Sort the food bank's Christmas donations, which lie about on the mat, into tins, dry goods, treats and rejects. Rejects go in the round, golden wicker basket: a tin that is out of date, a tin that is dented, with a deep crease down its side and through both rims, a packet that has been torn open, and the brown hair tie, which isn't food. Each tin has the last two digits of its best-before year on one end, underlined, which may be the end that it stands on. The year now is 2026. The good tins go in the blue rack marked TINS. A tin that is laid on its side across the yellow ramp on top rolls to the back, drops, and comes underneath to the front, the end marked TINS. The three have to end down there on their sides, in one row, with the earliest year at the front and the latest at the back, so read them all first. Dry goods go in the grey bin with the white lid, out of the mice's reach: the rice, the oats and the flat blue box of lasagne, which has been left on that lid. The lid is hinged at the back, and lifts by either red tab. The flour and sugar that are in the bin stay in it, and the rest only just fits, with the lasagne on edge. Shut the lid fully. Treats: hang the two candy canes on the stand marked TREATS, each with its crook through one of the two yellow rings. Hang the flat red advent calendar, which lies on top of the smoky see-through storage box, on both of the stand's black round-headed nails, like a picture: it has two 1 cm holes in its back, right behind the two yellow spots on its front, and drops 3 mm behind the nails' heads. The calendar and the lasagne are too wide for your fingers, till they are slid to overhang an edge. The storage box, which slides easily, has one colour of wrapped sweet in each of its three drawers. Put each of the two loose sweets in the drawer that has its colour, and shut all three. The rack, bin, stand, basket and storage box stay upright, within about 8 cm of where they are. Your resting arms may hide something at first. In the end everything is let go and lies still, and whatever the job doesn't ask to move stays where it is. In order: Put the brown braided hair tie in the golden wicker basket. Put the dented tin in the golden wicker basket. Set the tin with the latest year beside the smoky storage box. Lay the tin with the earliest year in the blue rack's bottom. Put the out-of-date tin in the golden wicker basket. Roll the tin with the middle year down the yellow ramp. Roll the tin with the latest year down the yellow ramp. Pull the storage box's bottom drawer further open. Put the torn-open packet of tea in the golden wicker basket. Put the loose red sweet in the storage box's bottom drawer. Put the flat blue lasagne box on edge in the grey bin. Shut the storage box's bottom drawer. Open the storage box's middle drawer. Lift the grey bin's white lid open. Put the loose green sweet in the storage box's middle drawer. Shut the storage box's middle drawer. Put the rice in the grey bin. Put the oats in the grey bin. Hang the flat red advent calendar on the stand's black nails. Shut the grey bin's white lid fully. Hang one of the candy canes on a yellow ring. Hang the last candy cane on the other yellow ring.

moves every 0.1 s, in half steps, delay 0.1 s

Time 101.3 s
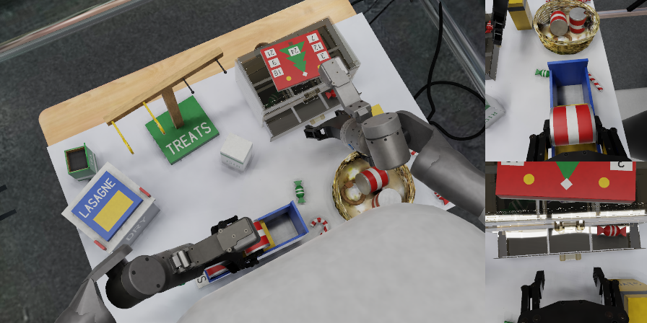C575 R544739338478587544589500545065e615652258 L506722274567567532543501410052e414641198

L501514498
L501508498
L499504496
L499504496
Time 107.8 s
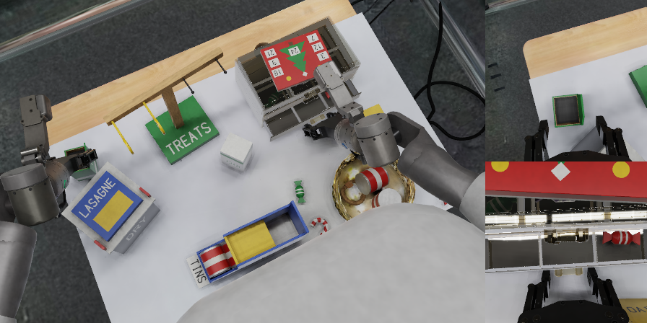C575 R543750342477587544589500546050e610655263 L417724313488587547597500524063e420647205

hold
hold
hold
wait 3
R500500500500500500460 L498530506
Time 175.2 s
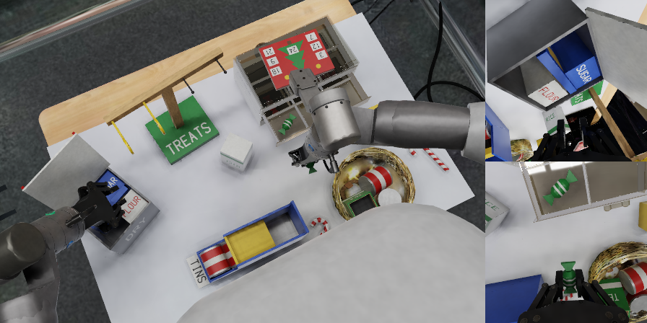C575 R535729315499600504595500530016e610638294 L444716292528583548452469582020e452666186

R518488579502488501490e496466532 L525500508509522513500
R522490580502486499490 L523502507508520515500
R514492550501492498490 L515500505505512510500
R513496548500492500490 L518500503506514508500e483492493
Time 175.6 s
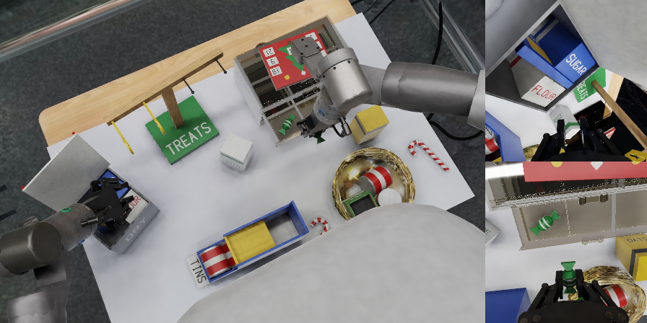C575 R538727329498600504593500538016e610632299 L448716294527583549467460585020e451665185

R514500558500488500490 L521502506509520513500e480492492
R518500572502490499490 L523502507508522515500
R510524557502494501490 L528498511510524516500
R505548545 L529498513513528521500
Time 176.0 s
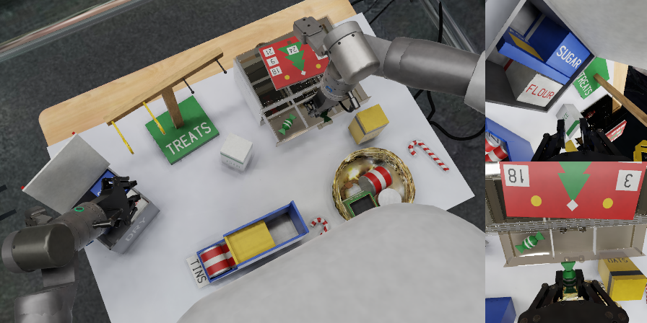C575 R541728340498600505590499544016e607631301 L451717295526583550482453587020e448664184

R504556522 L533500514514532521500
R503552509 L535500515514532521500
R500544500e479508506 L533500514513532521500
R501542496e481506507 L536498513513532521500e475492505
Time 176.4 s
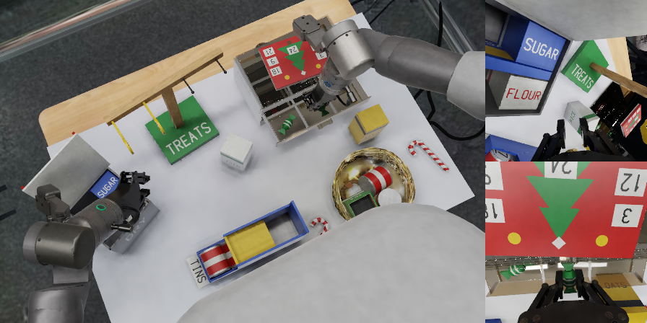C575 R542737345498600505589500545016e603634302 L457717298524582553508444583020e445663184

R499522502 L533498514514532521500e477492506
R498506501 L536500513514532523500
R496500501 L536500513513532521500
L538498514513532521500
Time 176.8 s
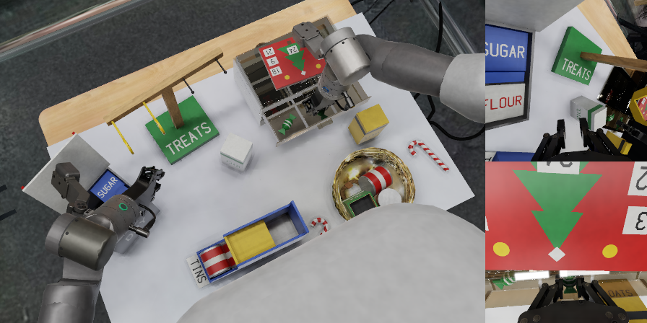C575 R542741345498600505589500545016e601635302 L462717301523580555535441573020e442662185

L533498514514530521500
L536500513513532521500
L534500511513532521500
L534500512514532521500
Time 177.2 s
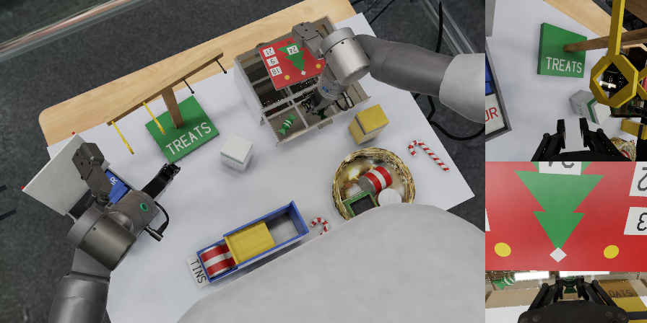C575 R542742345498600505589499545016e600635302 L468717304523579558558442557020e439661188

Re500490508 L534502511513532521500
Re500488508 L534502512513532521500
R503498503 L532502512513530521500
R504498501 L534502511512530522500
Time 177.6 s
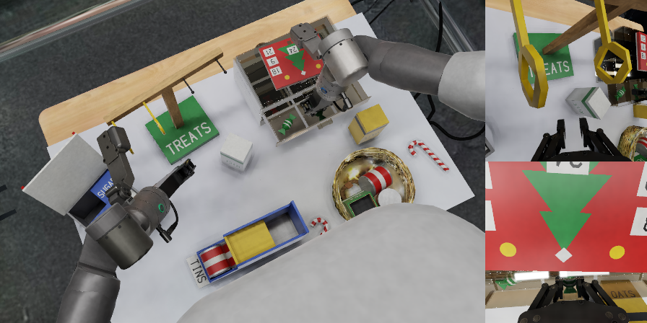C575 R541742345498600505589500545016e600634303 L474717307523576560577448536020e436660191

L534502511512532522500
L534502511513532521500
L532504512513532521500
L534504511513532521500
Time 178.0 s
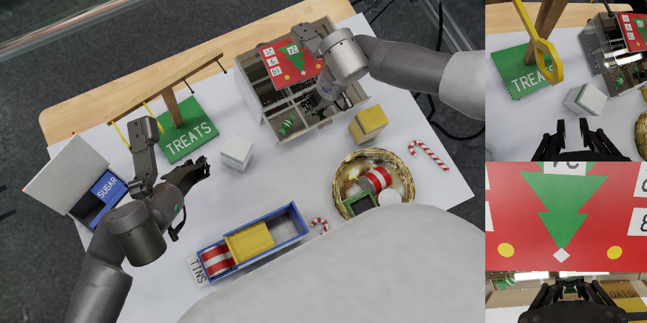C575 R542742345498600505589500545016e600634303 L480717309525574562590459513020e434659196

L532502512513530521500
L533502510512530522500
L533502510512532522500
L536502511513532521500
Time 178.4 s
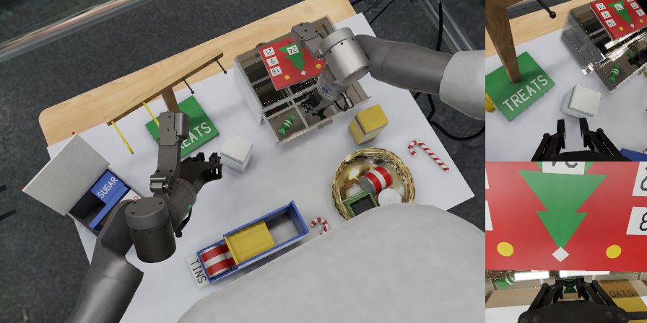C575 R542742345498600505589500545016e600634303 L486718312526573564596475489020e431657201

L523502507507518511500
Re498490508 L522502505505516510500
Re498490508 L521502506507520512500
L525500508507520512500
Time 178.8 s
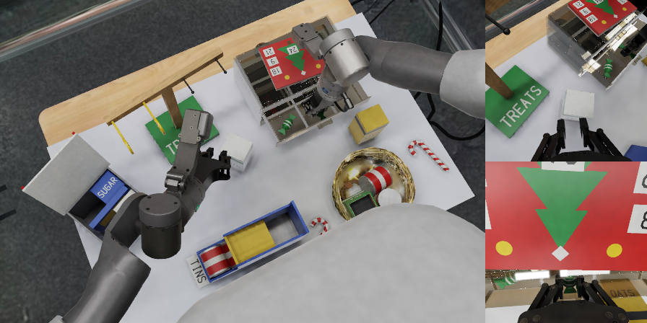C575 R542742345498600505589500545016e600633304 L490718314528572564595486474020e430656205

L513500504504512507500e504502507
L516500503505510506500
L516502503506512508500
L520504502505516510500
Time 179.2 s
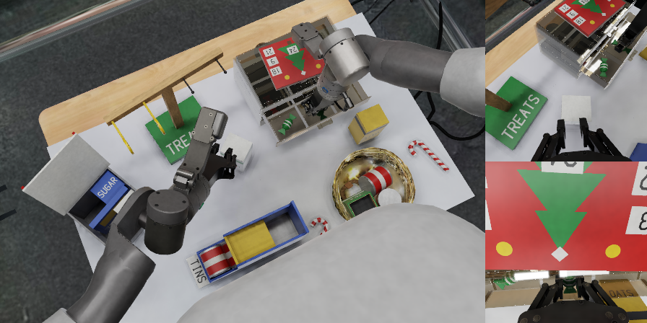C575 R542742345498600505589499545016e600632304 L492718315529571564593494464020e430655208

L520500504505516510500
L514500502505510506500
L511500499
L505502497
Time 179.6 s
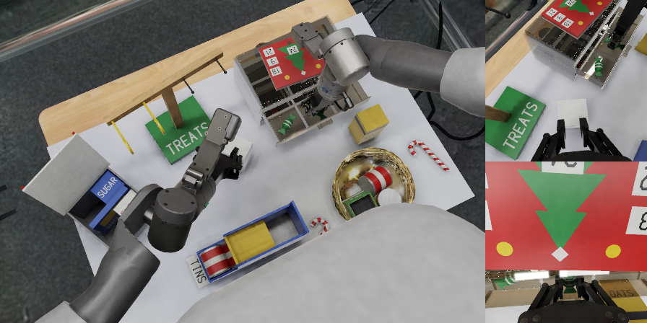C575 R542742345498600505589500545016e600632304 L494718316531571564590500457020e429655211

L504500499
L504500499
L504500499
L504502499
L505502497
L504500499
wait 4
R500500500500498500514 L504506501500502500540
R500500500500498500511 L505512504500502500540
R502500501500500500509 L505514506500500500540
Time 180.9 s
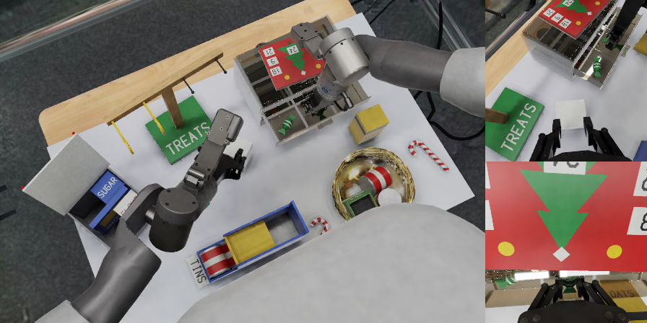C575 R542741345498600505589500545021e600632304 L495719316531570564590500456041e429655211

L504514507500500500522
R503470497 L504514507500500500510
R502440494 L503514505
R500446500 L503510503
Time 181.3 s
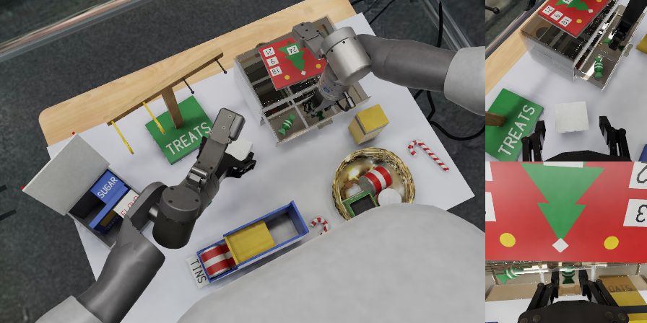C575 R542738344498600504589500545026e603631304 L496722318531570564590500456071e431655212

R507468485514498508500 L503510505
R515480465527498515500 L505512506
R525494445529498515500 L504516507
R523504440529498515500 L504518507
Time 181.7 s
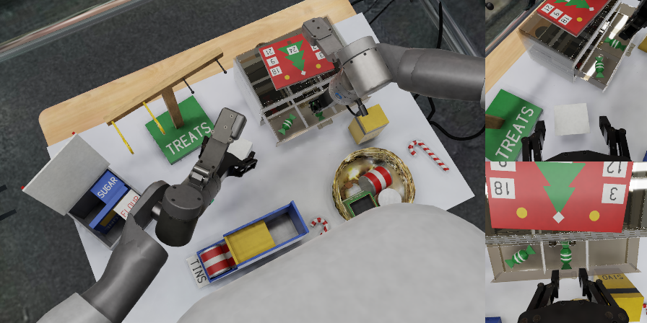C575 R543731342491598519589500545026e613626300 L497724319531570564590500456072e432656214

R524522442527498515500 L505524510
R523536444523498513500 L507532511
R520558462511500505500 L507536511
R513572479 L505536512
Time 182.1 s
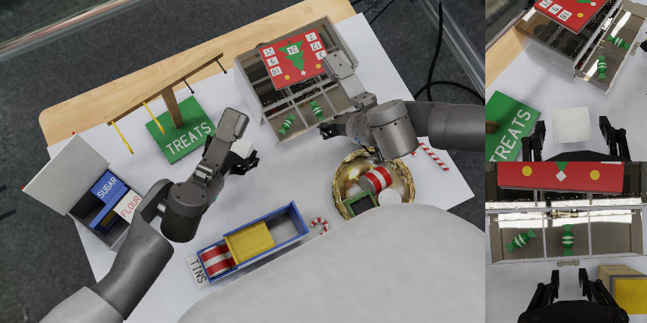C575 R547735333481591537589500546026e621625293 L498729321531570564590500456072e434657216

R501546502 L502522507
R500518506 L499508502
R488504526
R478502544
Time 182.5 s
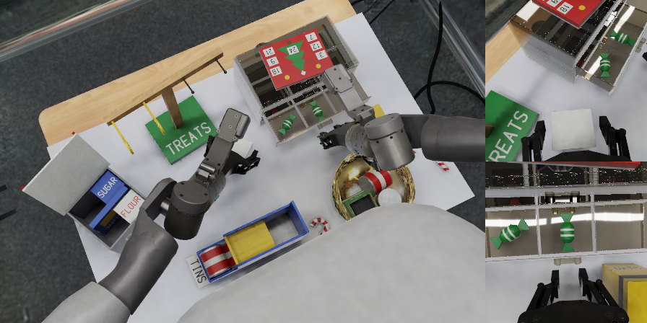C575 R547742333481591537589500546026e619629293 L498733322531570564590500456072e436658217

R470498556
R472496558
R472496556e475520505
R473498554e475522505
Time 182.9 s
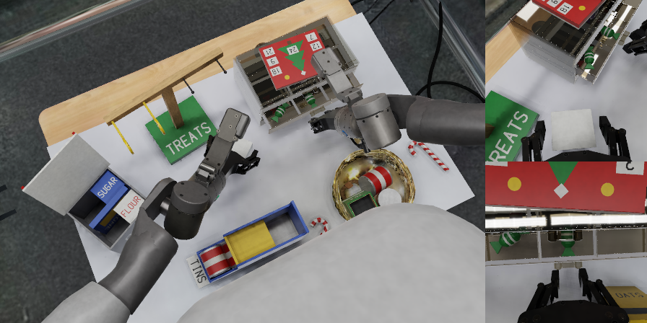C575 R543742342481591536589500546026e614631296 L498733322531570564590500456072e436658217

R479500542
R485500529
R492498519
R496498511
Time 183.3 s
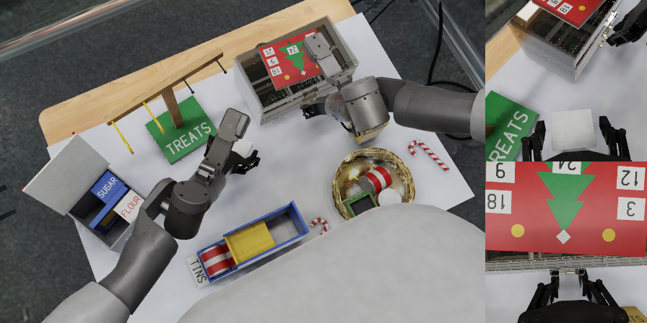C575 R539742349481591537589500546026e611634296 L498733322531570564590500456072e436658217

R510484486
R521468467504500501500
R531454461503502503500
R535446467503504503500
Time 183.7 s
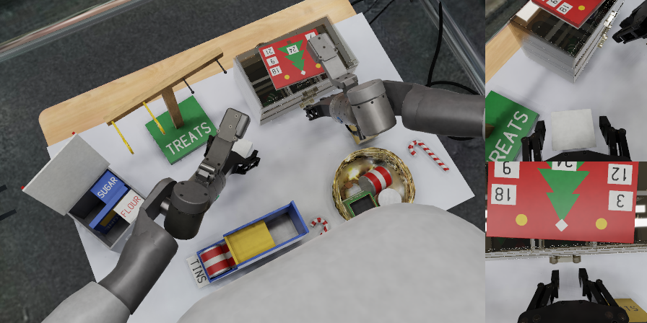C575 R541738346480590538589500546026e615631295 L498733322531570564590500456072e436658217

R531448480506504502500
R531450480506502502500
R536448478505504504500
R537454480506504502500
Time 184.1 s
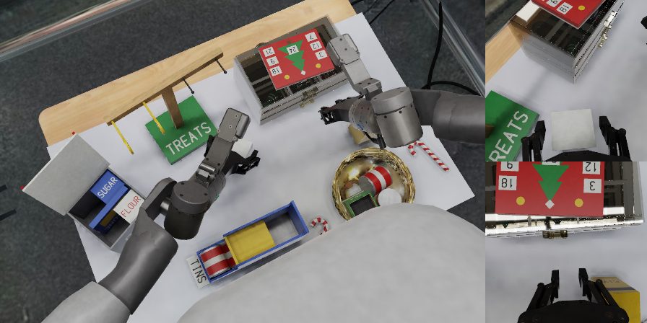C575 R547727341479588542590500544026e624622292 L498733322531570564590500456072e436658217

R550468480
R558478480502500501500
R561486485
R536494486
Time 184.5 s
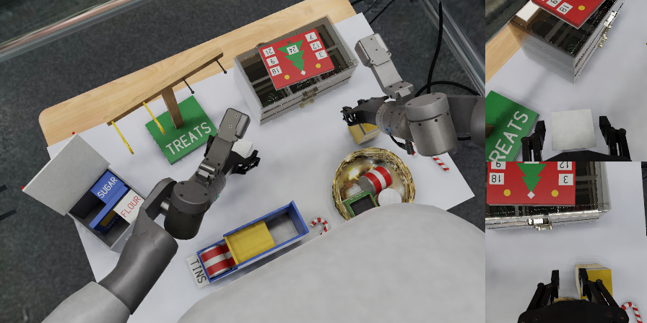C575 R557720338479587545591500542026e631612289 L498733322531570564590500456072e436658217

R530500490
R530504492
R535506494
R529504494
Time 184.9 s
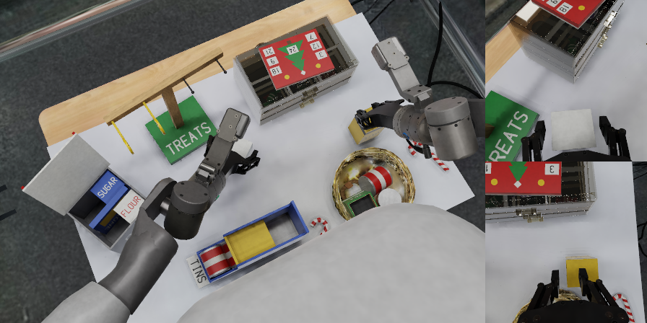C575 R563720336478587545591501543026e633607287 L498733322531570564590500456072e436658217

R525504495
R520504496
R518504495
R520502498
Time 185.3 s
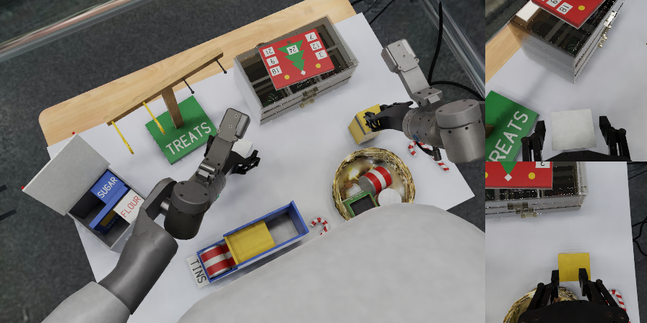C575 R567720335479587545591500542026e634605286 L498733322531570564590500456072e436658217

R520504498
R515504498
R511504497
R506502500
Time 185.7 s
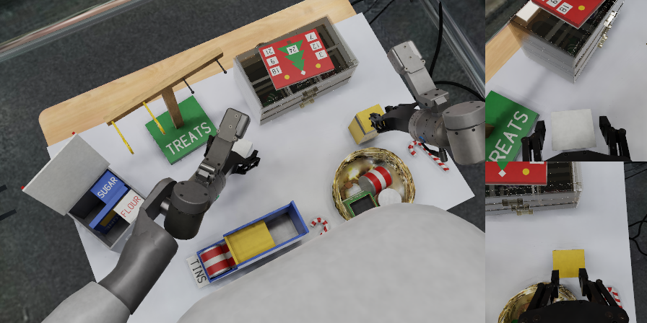C575 R569720335479587545591500542026e634603285 L498733322531570564590500456072e436658217

R504502499
R504502499
R504502501
R504502501
R504502501
R504502501
R504502501
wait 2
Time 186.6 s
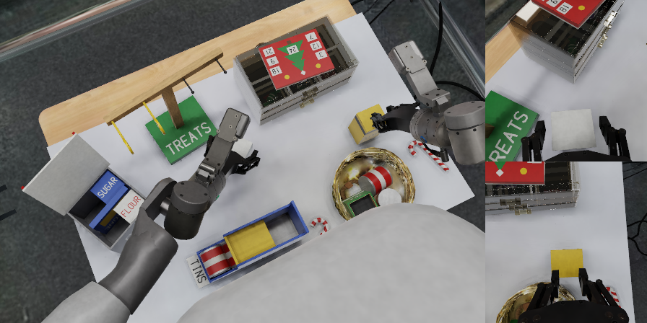C575 R570720335479587545591500542026e635603285 L498733322531570564590500456072e436658217

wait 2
R500504500502502501540 L500500500500500500460
R498508501502502501540 L500500500500500500460
R498512501500500500535 L500500500500500500460
R498514501500500500516 L500500500500500500460
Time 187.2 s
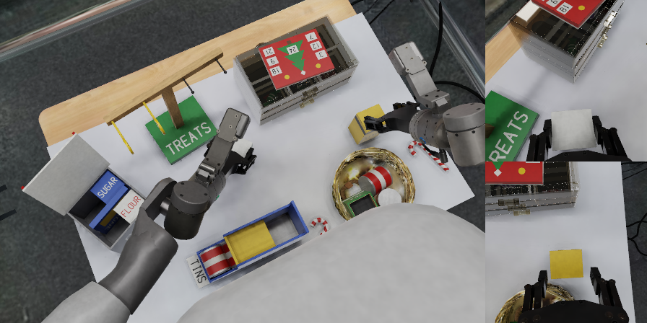C575 R570721335479587546591500542062e634604285 L498733322531570564590500456052e436658217

R498514501500500500506 L500500500500500500460
R496512501 L500500500500500500460
R497512503
R498512501
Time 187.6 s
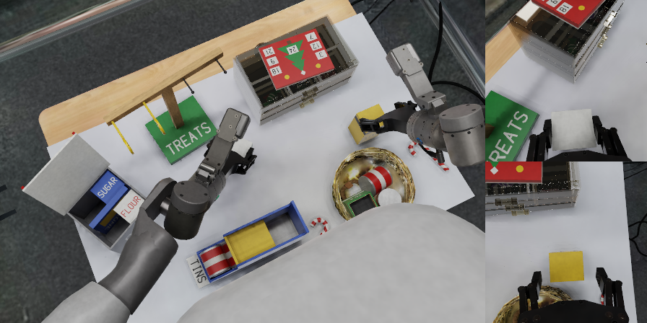C575 R569724336479587546591500542072e634606286 L498733322531570564590500456052e436658217

R498512501 L500470494500496500490
R498514501 L500440487500494500490
R495514503 L504420489501494498490
R496508501 L502448494
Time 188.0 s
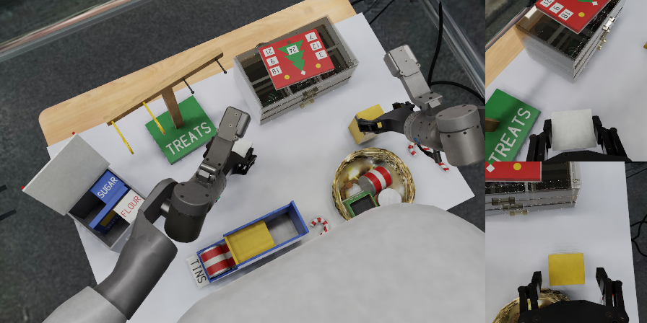C575 R569726337479587546591499542072e633608286 L498726320529571564591500459052e435658215

R496514501 L504450493502486499490
R496522505 L505440485500474500490
R497522503 L515438484501478498490
R496524505 L506438479501474496490
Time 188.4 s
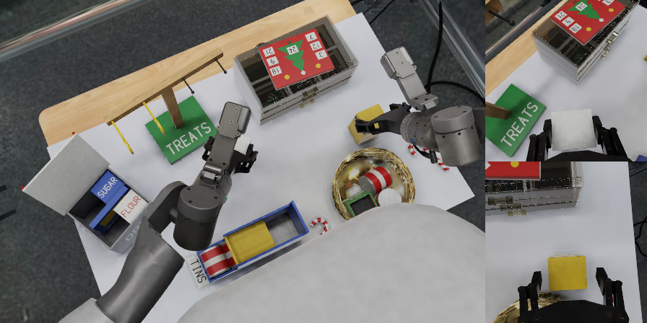C575 R569729338479587546591500542072e632611287 L498715318521571567595501470052e437660211

R494530505 L488438471501466498490
R495522503 L473448465501466496490e547526441
R498508499 L457462464501470496490e534516437
L450476466501474498490
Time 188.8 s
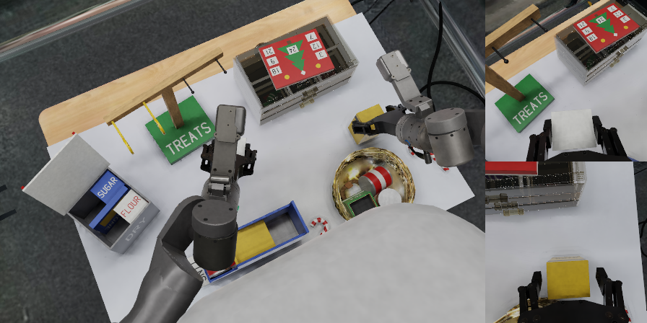C575 R568734338479587546591500542072e630615288 L494705312506571570600500491052e444664202

L447484467500480500490
L439492467500480500490
L431494466500480500490
L456496478501488498490
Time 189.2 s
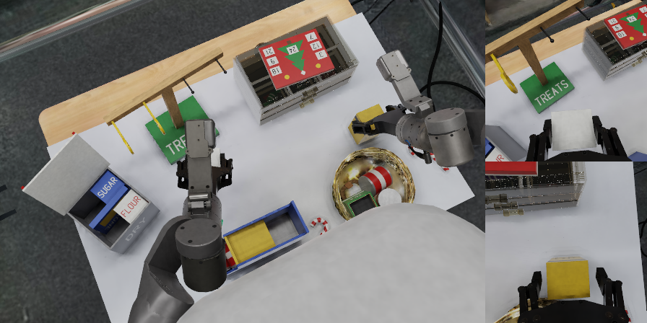C575 R568734338479587546591500542072e630615288 L482703306495571570600500506052e445664193

L455496478500488500490
L444494472500484500490
L428494468502480501490
L455496478502486501490
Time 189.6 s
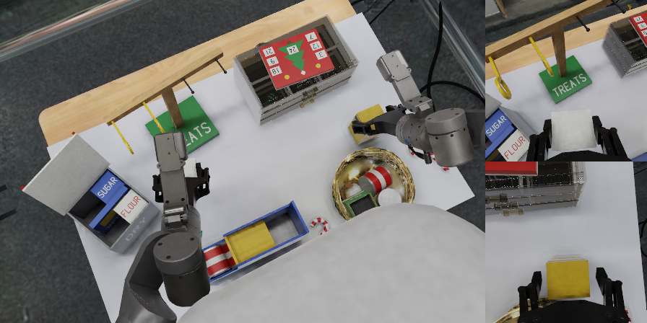C575 R568734338479587546591500542072e630615288 L472702301488571570599500516052e443662186

L455498478500488500490e501492469
L444494472500484500490
L429494466500480500490
L456496478500488500490
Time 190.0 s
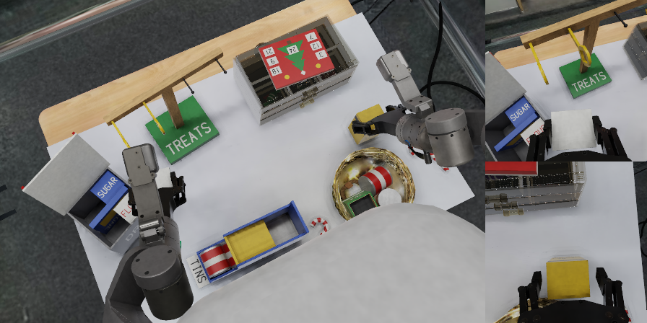C575 R568734338479587546591500542072e630615288 L462702295481571568596500527052e442660179

L455496478500488500490
L442494472502484501490
L427494465501480502490
L455496478499488502490
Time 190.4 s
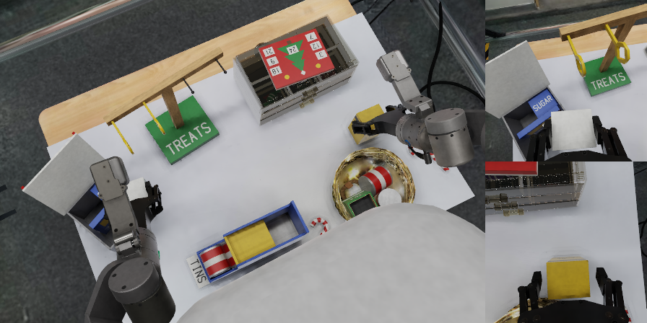C575 R568734338479587546591500542072e630615288 L451702290475571566593500536052e440657173

L454496480500486500490
L441494476500480500490
L426494469499476502490
L431494481500470500490
